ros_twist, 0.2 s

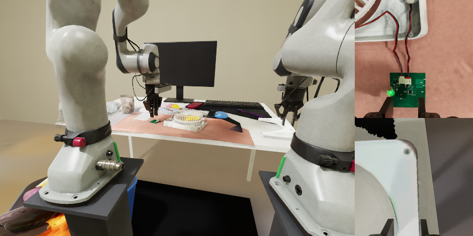R 408 -416 48, 3 -2 -100, -19 -98 2, 33. L 443 250 46, 0 0 -100, -93 36 0, 30. Camera -405 -28 333, 93 16 -33, 17 -99 0

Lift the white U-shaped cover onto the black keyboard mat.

right_twist: {linear: {x: -0.005, y: 0.003, z: -0.005}, angular: {x: 0.00, y: 0.01, z: 0.02}}
right_gripper: {position: 0.050}
left_twist: {linear: {x: 0.000, y: 0.000, z: 0.000}, angular: {x: 0.00, y: 0.00, z: 0.00}}
left_gripper: {position: 0.031}
